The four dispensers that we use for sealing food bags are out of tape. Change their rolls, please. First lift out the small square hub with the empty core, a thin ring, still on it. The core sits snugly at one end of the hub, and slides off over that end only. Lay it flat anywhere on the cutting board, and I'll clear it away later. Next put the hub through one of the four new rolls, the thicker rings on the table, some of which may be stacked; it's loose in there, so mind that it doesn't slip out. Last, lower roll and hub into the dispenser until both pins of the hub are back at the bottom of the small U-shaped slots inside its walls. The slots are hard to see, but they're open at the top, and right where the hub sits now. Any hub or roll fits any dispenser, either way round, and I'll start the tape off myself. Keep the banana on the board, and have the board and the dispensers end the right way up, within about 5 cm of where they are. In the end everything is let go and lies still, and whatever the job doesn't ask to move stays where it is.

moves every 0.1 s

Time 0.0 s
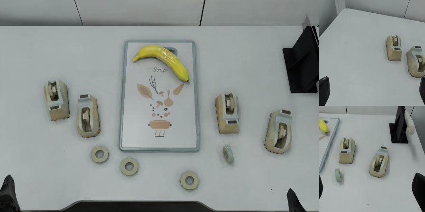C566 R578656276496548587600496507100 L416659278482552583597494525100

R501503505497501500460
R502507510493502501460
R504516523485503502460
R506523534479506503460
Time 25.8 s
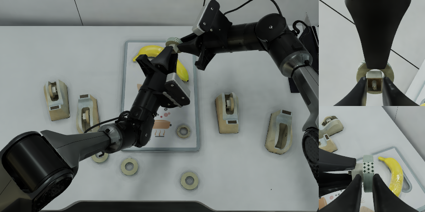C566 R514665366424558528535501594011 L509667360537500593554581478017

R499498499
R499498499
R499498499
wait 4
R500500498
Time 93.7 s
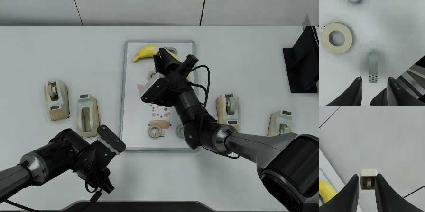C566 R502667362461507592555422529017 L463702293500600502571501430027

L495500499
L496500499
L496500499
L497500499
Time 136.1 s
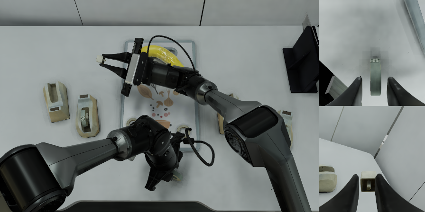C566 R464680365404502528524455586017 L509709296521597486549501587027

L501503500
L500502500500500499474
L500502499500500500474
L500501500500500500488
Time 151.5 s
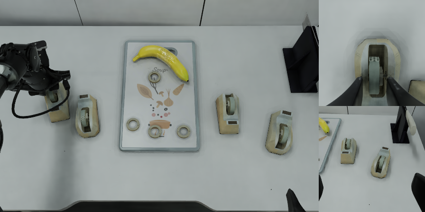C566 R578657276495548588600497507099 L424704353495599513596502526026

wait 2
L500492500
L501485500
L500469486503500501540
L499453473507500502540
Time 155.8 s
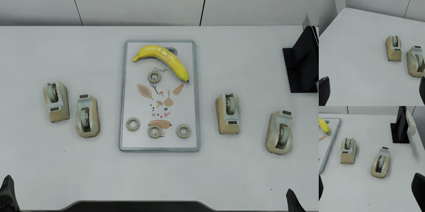C566 R578657276495548587600497507099 L416659278482553583596493526099

done
